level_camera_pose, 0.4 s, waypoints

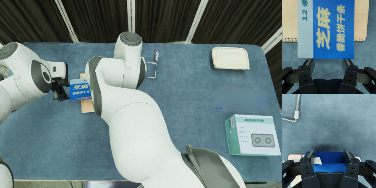R -83 781 344, -19 98 -5, 20 -1 -98, 52. L -319 781 313, 19 98 1, 15 -2 -99, 52. Camera 849, 2 93 36, 100 -2 0
R479695336481598495520499402052 L420695328519598501515498401052

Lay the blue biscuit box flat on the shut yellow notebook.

R476701339479598496520500402052 L421701330521598502514500401052
